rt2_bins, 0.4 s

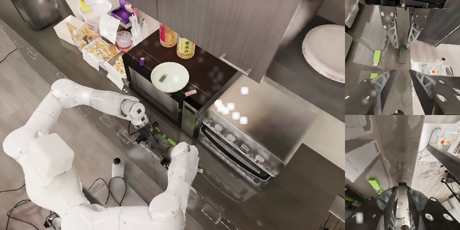R 445 -128 32, 0 53 -85, -100 0 0, 18. L 442 -58 41, 2 -49 -87, -100 -3 0, 32. Camera 123 -486 1242, 37 35 -86, 69 -72 0

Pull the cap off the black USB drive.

0 127 132 119 128 128 130 255 128 125 127 128 128 128 144
